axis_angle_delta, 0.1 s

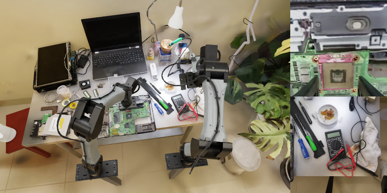R 273 -269 318, 46 0 -89, 3 -100 1, 98. L 322 49 46, 15 0 -99, 2 -100 0, 43. Camera -165 -22 972, 51 -3 -86, -11 -99 -2

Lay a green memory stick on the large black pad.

right position: 0.0 0.0 0.0
left position: 1.4 1.5 4.6; rotation: -0.47 -0.84 0.26 4.8; gripper: 4.2
